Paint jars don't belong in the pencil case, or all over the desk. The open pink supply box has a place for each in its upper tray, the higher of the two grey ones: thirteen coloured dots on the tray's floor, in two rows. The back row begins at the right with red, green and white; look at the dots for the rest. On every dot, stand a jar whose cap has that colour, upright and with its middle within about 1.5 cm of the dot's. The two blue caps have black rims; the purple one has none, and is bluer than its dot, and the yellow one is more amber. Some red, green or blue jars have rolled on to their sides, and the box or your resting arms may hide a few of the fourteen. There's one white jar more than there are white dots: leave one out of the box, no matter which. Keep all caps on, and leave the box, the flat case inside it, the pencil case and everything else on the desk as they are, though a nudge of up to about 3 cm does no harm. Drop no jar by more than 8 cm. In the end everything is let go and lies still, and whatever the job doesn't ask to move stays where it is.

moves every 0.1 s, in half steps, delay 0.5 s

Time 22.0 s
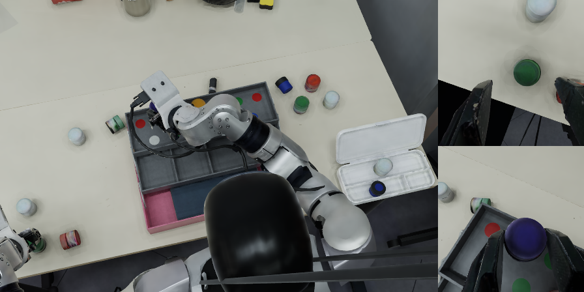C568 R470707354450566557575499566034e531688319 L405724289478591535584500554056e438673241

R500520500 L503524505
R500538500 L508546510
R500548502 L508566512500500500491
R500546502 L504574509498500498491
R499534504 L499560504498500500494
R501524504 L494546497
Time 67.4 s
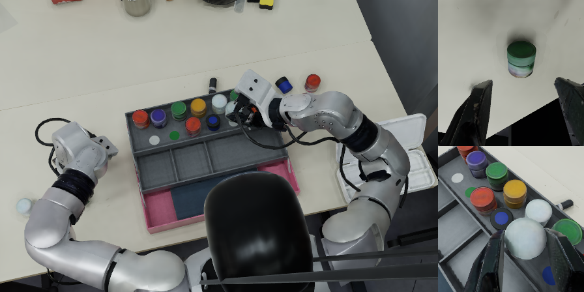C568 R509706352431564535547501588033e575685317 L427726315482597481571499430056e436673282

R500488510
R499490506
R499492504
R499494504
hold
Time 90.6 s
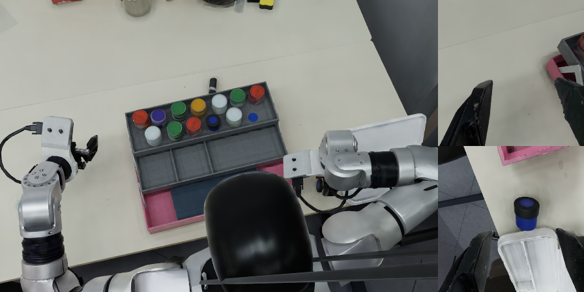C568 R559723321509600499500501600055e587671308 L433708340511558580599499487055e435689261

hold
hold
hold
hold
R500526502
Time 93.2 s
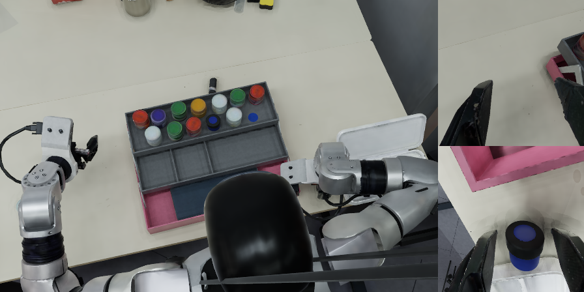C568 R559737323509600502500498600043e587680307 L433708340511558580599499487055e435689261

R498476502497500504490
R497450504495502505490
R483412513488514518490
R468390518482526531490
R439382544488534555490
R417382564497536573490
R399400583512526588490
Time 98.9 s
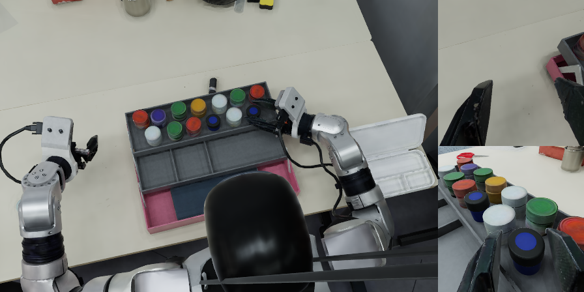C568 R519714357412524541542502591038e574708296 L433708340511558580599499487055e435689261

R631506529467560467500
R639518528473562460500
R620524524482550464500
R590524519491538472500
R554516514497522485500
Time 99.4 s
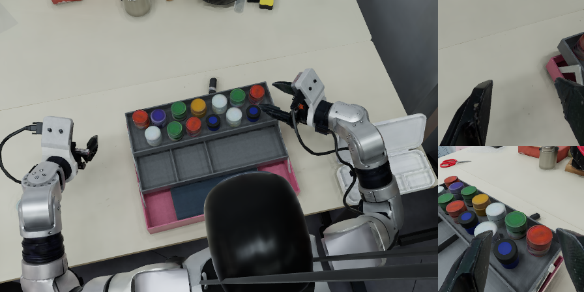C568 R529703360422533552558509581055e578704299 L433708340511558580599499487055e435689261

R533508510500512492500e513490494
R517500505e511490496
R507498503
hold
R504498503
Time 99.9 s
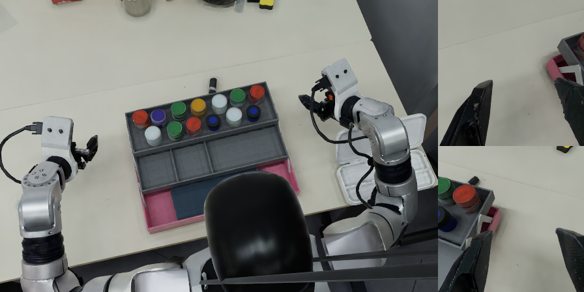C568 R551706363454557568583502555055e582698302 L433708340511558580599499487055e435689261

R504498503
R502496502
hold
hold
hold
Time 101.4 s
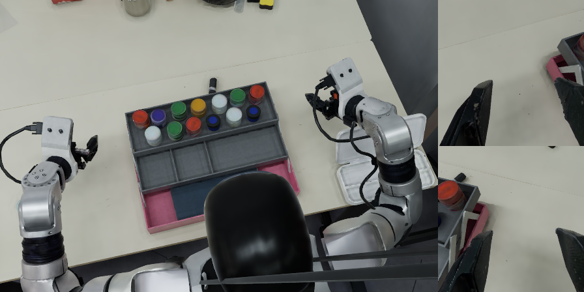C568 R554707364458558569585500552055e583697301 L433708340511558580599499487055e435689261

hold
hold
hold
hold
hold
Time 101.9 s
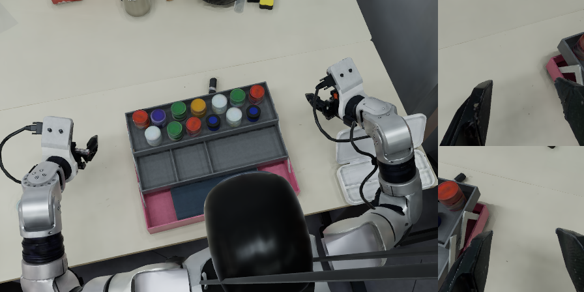C568 R554707364458558569585500552055e583697301 L433708340511558580599499487055e435689261

done
